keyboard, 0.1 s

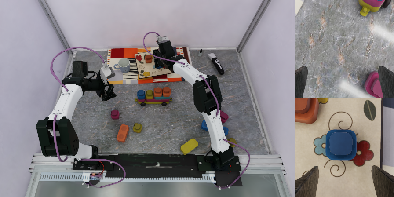R 58 858 740, -18 61 77, 97 -1 23, 57. L -209 794 503, 69 60 40, 49 1 -87, 75. Camera 951, -3 87 49, 100 3 0

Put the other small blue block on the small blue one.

-
